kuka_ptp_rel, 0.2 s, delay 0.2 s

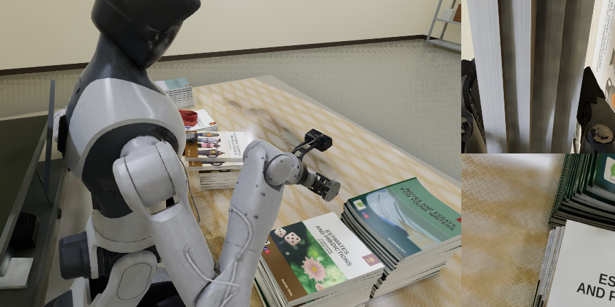R joints -69 -48 83 -136 -57 25 80, 454 -241 317, 81 11 -57, 16 -99 3, 121. L joints -49 63 73 -101 137 36 48, 273 316 179, 83 -55 10, 9 -5 -99, 49. Camera -58 -752 853, 35 76 -54, 91 -42 0

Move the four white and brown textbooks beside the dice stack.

L: PTP_REL {A1 -0.77, A2 1.35, A3 2.53, A4 -2.25, A5 4.21, A6 -1.06, A7 -2.36}
L: GRIP(4.7)
